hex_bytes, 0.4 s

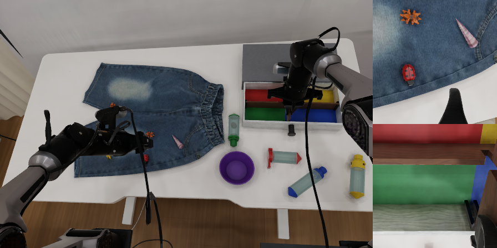R 203 780 391, -3 98 -20, 99 1 -10, 5. L -223 688 268, 37 89 28, 93 -37 -6, 53. Camera 856, -13 90 42, 99 14 0

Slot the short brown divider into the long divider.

8148008397FF7E7801FFF80080080080080080074A
